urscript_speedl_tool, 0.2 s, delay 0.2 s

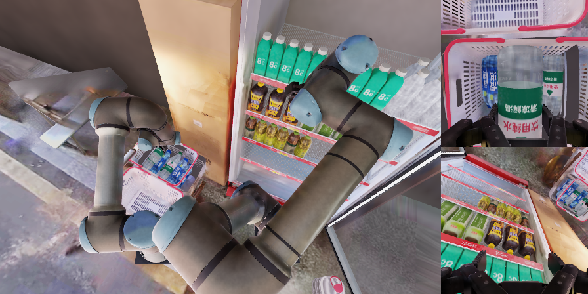R 275 579 561, 0 88 48, -100 0 0, 87. L -382 1328 815, 5 100 1, -86 4 52, 60. Camera 1009, 0 85 53, 100 0 0

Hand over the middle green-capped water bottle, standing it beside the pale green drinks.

speedl(in_tool([0.032, 0.001, 0.086, -0.14, 0.00, 0.04]), a=5) # right
rq_move(2) # right
speedl(in_tool([-0.072, -0.256, -0.060, 0.30, -0.27, 0.05]), a=5) # left
rq_move(194) # left
